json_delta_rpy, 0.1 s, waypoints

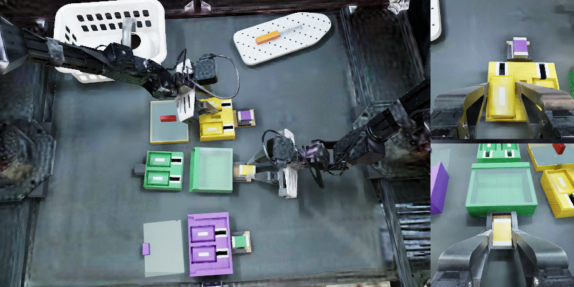R -57 -106 33, 8 81 -58, 99 -10 -1, 23. L 119 -26 41, 0 -69 -72, -100 -2 2, 33. Camera -279 -7 831, 34 -2 -94, -6 -100 0

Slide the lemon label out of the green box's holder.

{"right": {"position": {"x": -3.3, "y": -15.3, "z": 2.1}, "rotation": {"roll": 0.0, "pitch": 0.0, "yaw": 0.4}, "grip": 0.00}, "left": {"position": {"x": 0.7, "y": 2.1, "z": 1.7}, "rotation": {"roll": -0.3, "pitch": 0.1, "yaw": 0.2}, "grip": 0.00}}
